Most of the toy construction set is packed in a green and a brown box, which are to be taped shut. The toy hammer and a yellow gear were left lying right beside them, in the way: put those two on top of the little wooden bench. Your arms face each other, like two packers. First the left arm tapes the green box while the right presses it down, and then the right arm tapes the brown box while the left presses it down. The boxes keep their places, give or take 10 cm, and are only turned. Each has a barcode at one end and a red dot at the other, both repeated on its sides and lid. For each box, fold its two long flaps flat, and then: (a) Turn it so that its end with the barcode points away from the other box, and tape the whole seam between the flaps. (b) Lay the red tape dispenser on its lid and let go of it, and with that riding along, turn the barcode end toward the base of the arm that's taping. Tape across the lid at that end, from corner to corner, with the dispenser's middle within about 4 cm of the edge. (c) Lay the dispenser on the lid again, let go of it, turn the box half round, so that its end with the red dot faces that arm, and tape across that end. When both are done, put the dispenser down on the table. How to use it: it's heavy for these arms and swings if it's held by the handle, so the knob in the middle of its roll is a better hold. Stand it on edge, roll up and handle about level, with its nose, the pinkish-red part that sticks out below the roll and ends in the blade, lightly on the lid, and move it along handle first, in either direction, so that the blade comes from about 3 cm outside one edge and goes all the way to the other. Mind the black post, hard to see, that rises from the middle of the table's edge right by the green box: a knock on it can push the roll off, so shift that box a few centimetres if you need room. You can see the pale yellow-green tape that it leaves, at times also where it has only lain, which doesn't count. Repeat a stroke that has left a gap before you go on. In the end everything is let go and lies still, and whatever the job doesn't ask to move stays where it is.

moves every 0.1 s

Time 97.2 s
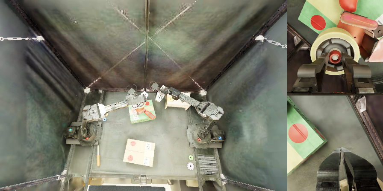C564 R527756375456587523547500588000 L493742354491594534435521427024

L505462503521505482490
L505462503518506479490
L504463503515508478490
L503464503512509476490
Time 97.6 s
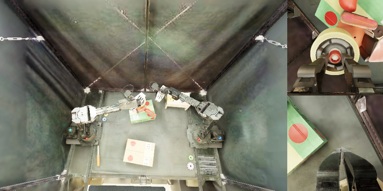C564 R527756375456587523547500588000 L493737355510586551437545437024

L502464504511510475490
L502466504508512475490
L500467506507513476490
L498469509506513476490
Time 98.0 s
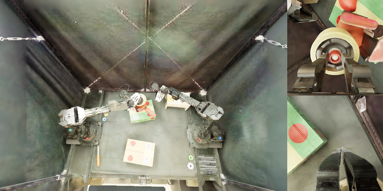C564 R527756375456587523547500588000 L492733355533578553440561448024

L496470509505514476490
L495472508507513477490
L494471509508512477490
L491472510512510477490
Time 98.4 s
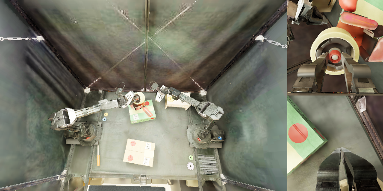C564 R527756375456587523547500588000 L488730358559564550448577463024

L488473512514509477490
R494499493 L485474513515509477490
R486500486 L484475514516509477490
R477499476 L484476514513508478490
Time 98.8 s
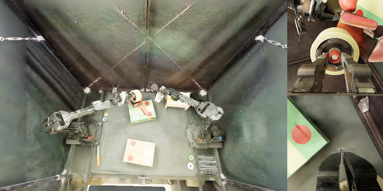C564 R526757374457587523548501588000 L482729361573545551461589478024

R471498470 L485476512512509480490
R472498470 L488477509511508482490
R472498471 L488479508509508482490
R472499472 L487482509507509482490
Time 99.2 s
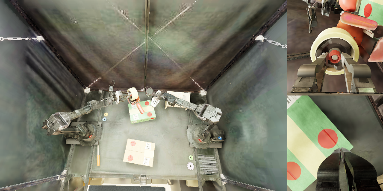C564 R517757363457587522548501588000 L475727365584526548475596491024

R471498473 L487486511505509483490
R471501475 L486493511502510482490
R473504479 L488497510501511482490
R479503485 L491495508500509484490
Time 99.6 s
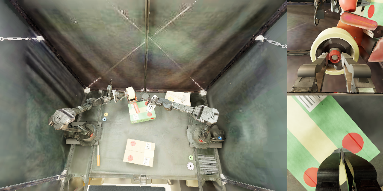C564 R508760352457588522547501588000 L470729367592510537491599495024

R487505493 L494497507498511484490
R492505499 L497500506496512483490
R496504502 L498496506498509486490
R498504500 L500491509500505488490
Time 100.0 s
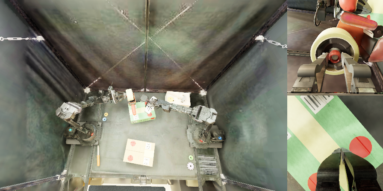C564 R506762351456587523547501588000 L468735367597502525501599488024

R500504499 L501490509501503490490
R501505498 L501491510501502491490
R501505498 L501490510502502492490
R501506498 L500490511503500493490
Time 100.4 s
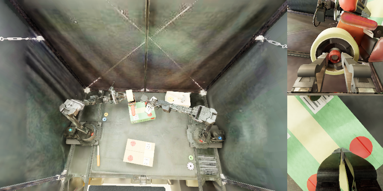C564 R505762351456587523547500588000 L468737366598499521504599485024

R502507497 L500491510504499493490
R503508497 L500491510504499494490
R503507497 L500489511503498494490
R503508497 L501489510503498495490
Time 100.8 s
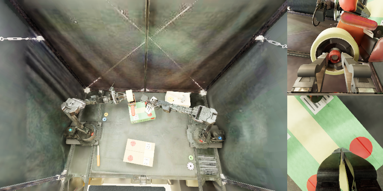C564 R505762352454586524547500588000 L468738366598497520506599486024

R503508497 L501489510503498496490
R503508497 L501489510503498496490
R503508497 L501489510503498496490
R503508496 L501489510503498496490
